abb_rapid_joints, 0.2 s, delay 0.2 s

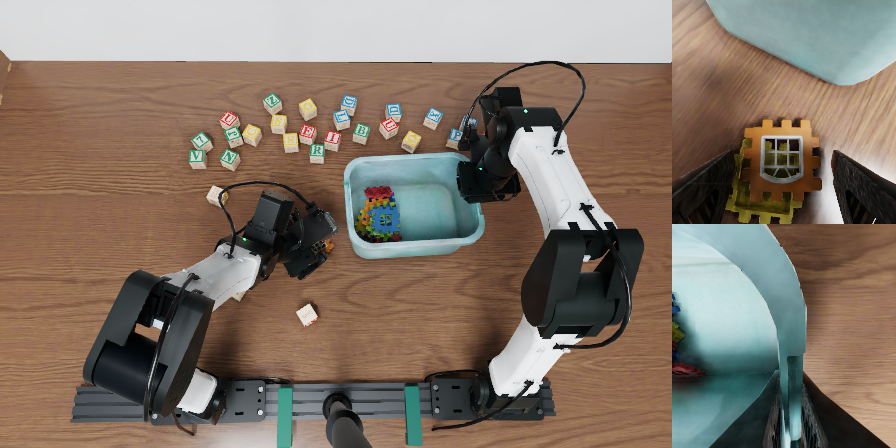R joints 1 112 91 -70 -1 -3, 364 -244 103, -1 1 -100, 6 -100 -1, 13. L joints -24 95 38 -2 21 30, 297 63 21, 30 -51 -80, -85 -53 1, 69. Camera 20 37 893, 35 -2 -94, -1 -100 2
T_ROB_R: MoveAbsJ [1.3,112.0,91.1,-70.3,-1.2,-3.2], vmax, fine, tool0;
T_ROB_R: g_MoveTo 12.9;
T_ROB_L: MoveAbsJ [-23.6,95.4,38.3,-2.3,21.1,29.8], vmax, fine, tool0;
T_ROB_L: g_MoveTo 69.2;

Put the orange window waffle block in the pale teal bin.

T_ROB_R: g_MoveTo 5.7;
T_ROB_L: MoveAbsJ [-23.6,95.4,38.7,-2.3,21.0,29.7], vmax, fine, tool0;
T_ROB_L: g_MoveTo 69.9;
